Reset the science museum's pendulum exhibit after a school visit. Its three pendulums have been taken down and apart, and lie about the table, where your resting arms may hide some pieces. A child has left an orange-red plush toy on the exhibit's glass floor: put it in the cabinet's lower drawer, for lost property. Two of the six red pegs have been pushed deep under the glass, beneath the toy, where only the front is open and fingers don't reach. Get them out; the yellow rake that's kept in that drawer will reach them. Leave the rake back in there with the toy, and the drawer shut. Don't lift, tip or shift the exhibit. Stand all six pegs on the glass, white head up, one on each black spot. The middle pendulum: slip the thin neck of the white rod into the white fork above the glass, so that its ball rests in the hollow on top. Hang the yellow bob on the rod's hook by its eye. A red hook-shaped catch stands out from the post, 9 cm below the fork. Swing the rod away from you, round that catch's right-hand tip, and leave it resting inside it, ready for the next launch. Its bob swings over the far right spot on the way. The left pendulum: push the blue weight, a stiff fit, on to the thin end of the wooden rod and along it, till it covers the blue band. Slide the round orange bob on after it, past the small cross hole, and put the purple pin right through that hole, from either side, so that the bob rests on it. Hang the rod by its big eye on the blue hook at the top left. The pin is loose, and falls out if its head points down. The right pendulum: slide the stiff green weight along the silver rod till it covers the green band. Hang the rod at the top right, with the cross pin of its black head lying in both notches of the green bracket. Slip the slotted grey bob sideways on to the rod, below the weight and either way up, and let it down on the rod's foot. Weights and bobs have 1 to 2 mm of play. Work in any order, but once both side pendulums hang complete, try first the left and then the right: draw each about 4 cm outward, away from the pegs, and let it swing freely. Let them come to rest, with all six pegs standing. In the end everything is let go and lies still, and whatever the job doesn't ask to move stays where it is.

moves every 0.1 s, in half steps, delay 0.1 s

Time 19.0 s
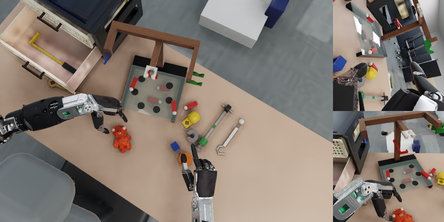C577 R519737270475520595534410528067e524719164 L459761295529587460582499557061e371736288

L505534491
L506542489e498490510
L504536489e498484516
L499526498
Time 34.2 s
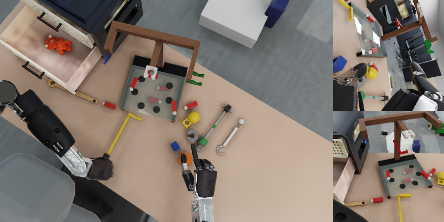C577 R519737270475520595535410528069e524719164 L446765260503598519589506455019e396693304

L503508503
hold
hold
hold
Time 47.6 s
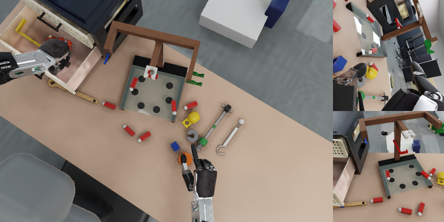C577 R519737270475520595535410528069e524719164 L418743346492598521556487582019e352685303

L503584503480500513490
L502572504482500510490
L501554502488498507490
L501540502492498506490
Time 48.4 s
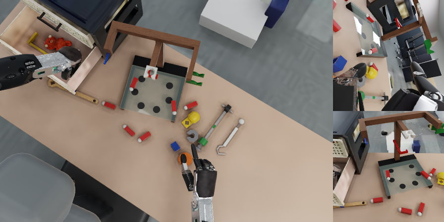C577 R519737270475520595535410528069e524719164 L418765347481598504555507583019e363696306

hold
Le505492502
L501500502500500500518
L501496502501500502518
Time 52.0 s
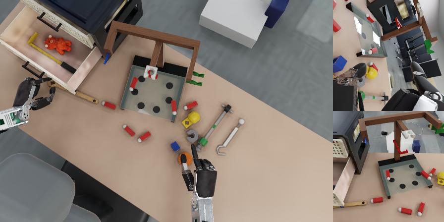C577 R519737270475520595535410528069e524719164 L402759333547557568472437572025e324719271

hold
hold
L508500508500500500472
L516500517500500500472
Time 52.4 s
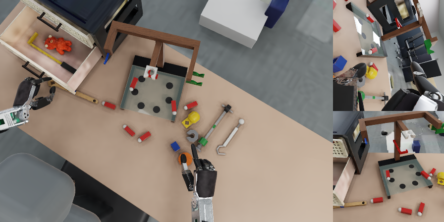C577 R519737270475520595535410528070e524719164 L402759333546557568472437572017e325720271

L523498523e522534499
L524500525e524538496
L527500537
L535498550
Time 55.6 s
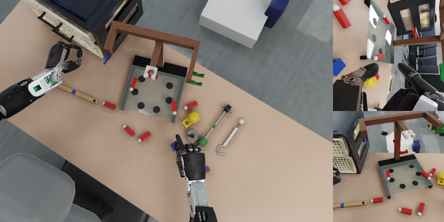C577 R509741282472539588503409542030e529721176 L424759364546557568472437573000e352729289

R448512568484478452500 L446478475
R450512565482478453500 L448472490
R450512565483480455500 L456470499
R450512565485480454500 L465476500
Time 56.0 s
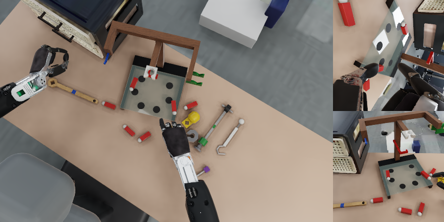C577 R499745295476561576465422552030e532723194 L413754360546557568472437572000e342727284

R449512563482478453500 L476482499
R450512565482478453500 L482488499
R448510566482478453500 L488490498
R446514567482478453500 L491492499
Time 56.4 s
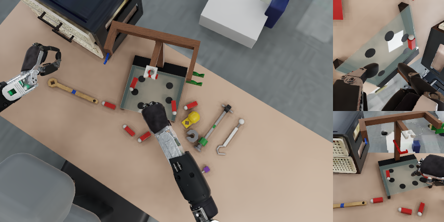C577 R489749308490577563434447553030e529723216 L408751360546557568472437572000e337724283

R447514569483478455500 L496494500
R447514569483478455500
R455510558485482461500
R462510549488486468500
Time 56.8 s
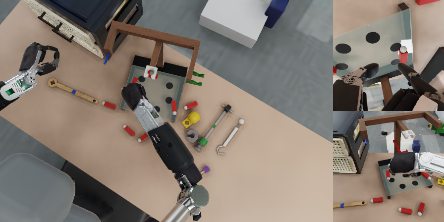C577 R478753322508585552413480546030e519720237 L408751360546557568472437572000e337723283

R469510539492490475500
R471508534492492477500
R486504519496494486500
R496500506
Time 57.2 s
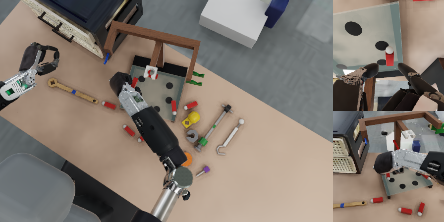C577 R471755329519586547408498540030e510717248 L408750360546557568472437572000e337723283

hold
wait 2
R505516507
R507530512
R507540512
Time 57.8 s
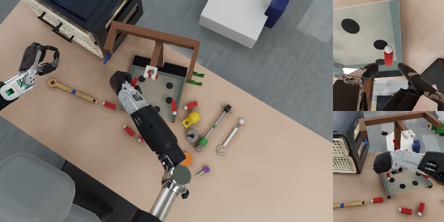C577 R472757331520586548408499539030e509717249 L408750360546557568472437572000e337723283

R507542512
R504532509
R501520506
R501508502
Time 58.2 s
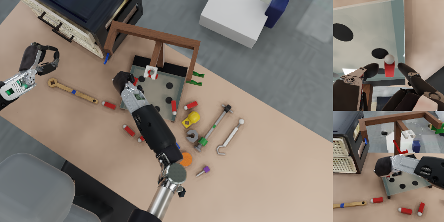C577 R473763333520586548408499539030e506719250 L408750360546557568472437572000e337723283

hold
hold
hold
R500502500500500500471
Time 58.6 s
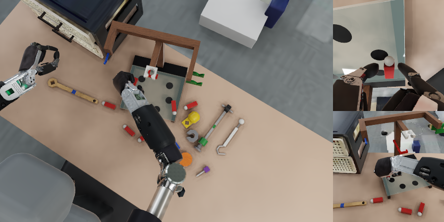C577 R473764333520586548408499539030e506719250 L408750360546557568472437572000e337723283

R500502500500500500471
R500500500500500500490
R500500500500502500490
R500500500500502500490
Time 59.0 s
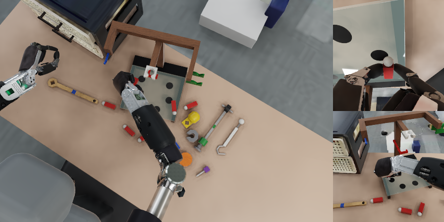C577 R473764333520586547408499539014e506719250 L408750360546557568472437572000e337723283

hold
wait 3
R497484499
R497468497499500503490
R486466467503502518490
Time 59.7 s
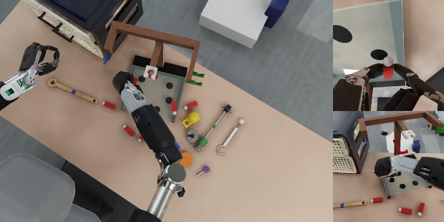C577 R473763333520586547408499540014e507720249 L408750360546557568472437572000e337723283

R472476434505504533490
R462492407505506541490
R456496397508506549490
R454500393507506551490
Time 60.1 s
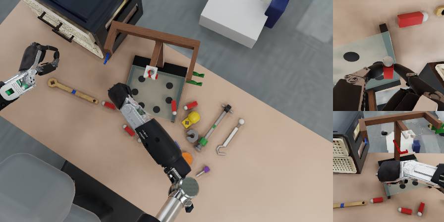C577 R466758318499586550413474543014e515724238 L408750360546557568472437572000e337723283

R454498393505506552490
R461498399503508553490
R469498407499508555490
R488500427490506552490
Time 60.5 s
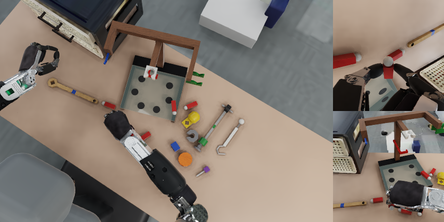C577 R457757297469578554433442546014e521734219 L408750360546557568472437572000e337723283

R502500443484506550490
R522498469479506548490
R536498487472504547490
R553498512467504540490
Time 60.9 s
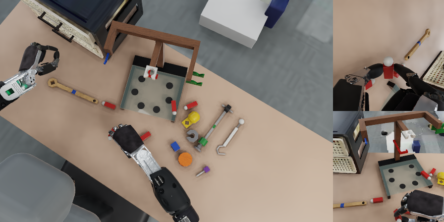C577 R458757287442568545460428557014e522738206 L408750360546557568472437572000e337723283

R564498527464500537490
R571496544460500534490
R575498553460500533490
R569496564460504533490
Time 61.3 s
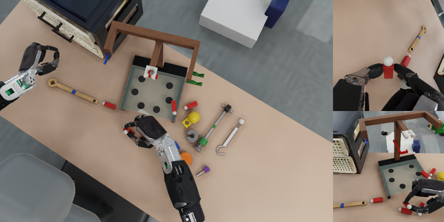C577 R471756292424559526479439577014e522737209 L408750360546557568472437572000e337723283

R566496572459510531490
R552492580462518527490
R540492589460526524490
R520492592464534518490
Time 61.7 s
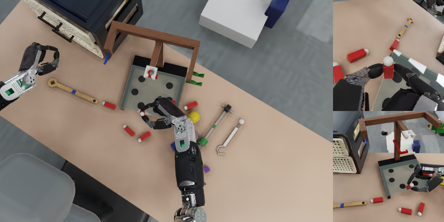C577 R483756308414547518499464593014e519735222 L408750360546557568472437572000e337723283

R505490593468540512490
R490490593472542506490
R484490594475546502490
R483492581478540501490
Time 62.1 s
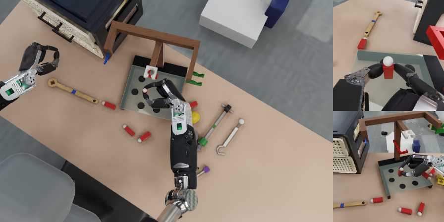C577 R483755327418547533531488594014e512733235 L408750360546557568472437572000e337723283

R484496570480534500490
R490510543487520501490
R495522519496508500490
R503524507
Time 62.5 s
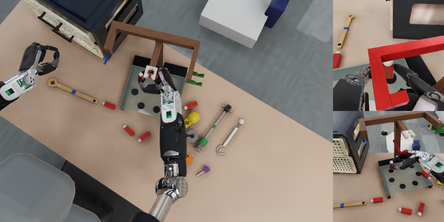C577 R481756339425551543549499587014e506731243 L408750360546557568472437572000e337723283

R500516504
R501508502
hold
hold
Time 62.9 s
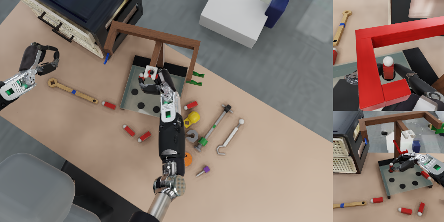C577 R481759339426551543550500587014e504731244 L408750360546557568472437572000e337723283

hold
R501500502500500500521
R501500502500500500521
R500500500500500500512
R500498500500500500505
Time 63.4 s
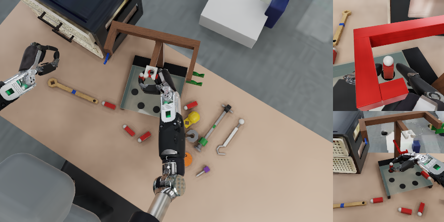C577 R481759340426551543550500586023e504731244 L408750360546557568472437572000e337723283

hold
hold
hold
R511488495500500500530
R521476489500500500530
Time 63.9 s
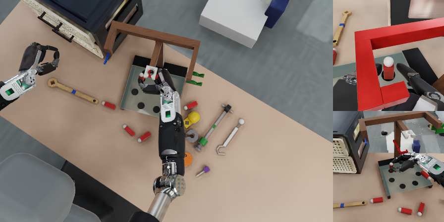C577 R481758339426551543550500586031e505731243 L408750360546557568472437572000e337723283

R540466472503496492516
R553460460506492482505
R554476453507486466500
R544490451511482454500
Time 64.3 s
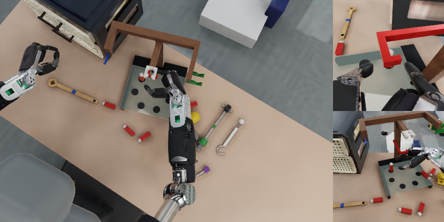C577 R490752333429557542546492588051e513729237 L408750360546557568472437572000e337723283

R542498450511480450500
R540498452510478452500
R539502455507478451500
R538504456507480451500
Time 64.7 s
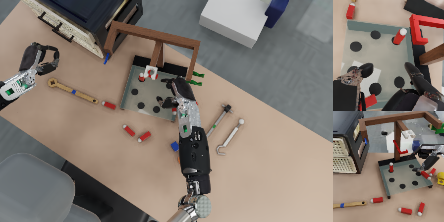C577 R499751323448577538526472592051e523724229 L408750360546557568472437572000e337723283

R535506459506478452500
R534508464503478451500
R533508466503480451500
R532508469502480449500
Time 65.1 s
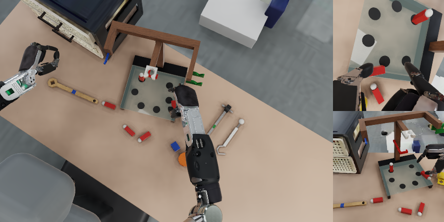C577 R507752315474590535499464593051e529718223 L408750360546557568472437572000e337723283

R529510470500480450500
R526512474501480452500
R526514474498480451500
R527514476498480451500
